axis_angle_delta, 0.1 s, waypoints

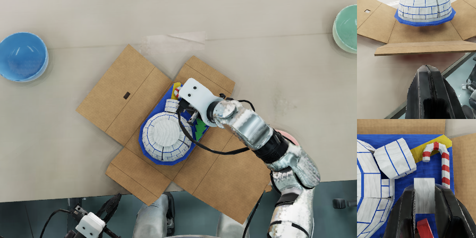R 346 -29 53, 39 46 -80, 78 -63 1, 18. L 135 154 38, 77 -60 -21, -62 -78 -3, 0. Camera 140 12 826, 22 -1 -98, -5 -100 0

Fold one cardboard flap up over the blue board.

right position: -0.1 0.4 0.4; rotation: 0.76 -0.47 0.45 1.0; gripper: 0.0
left position: -0.9 0.3 -0.6; rotation: 0.40 0.91 -0.14 2.4
